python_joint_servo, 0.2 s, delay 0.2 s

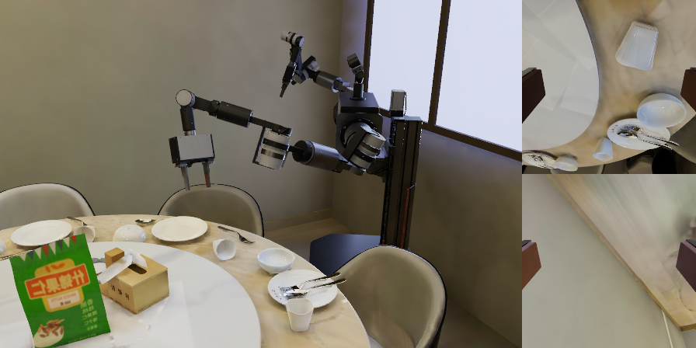R joints 13 46 47 -109 101 132 -112, 449 -440 309, 32 0 -95, 1 100 0, 74. L joints -28 52 20 -43 -86 116 45, 629 783 235, -19 33 -92, -67 -73 -12, 74. Torso joints 405. Base. Head 0 28. Camera 235 2305 843, 11 -93 -34, -99 -12 0
right.servo_j([0.220, 0.811, 0.819, -1.897, 1.771, 2.303, -1.948])
right.gripper.move(0.074)
left.servo_j([-0.492, 0.915, 0.345, -0.747, -1.499, 2.029, 0.787])
left.gripper.move(0.074)
torso.move(0.405)
base.move(0.000, 0.000, 0.000)
head.move(0.000, 0.491)

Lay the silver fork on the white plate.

left.servo_j([-0.543, 0.779, 0.258, -1.065, -1.704, 1.964, 0.917])
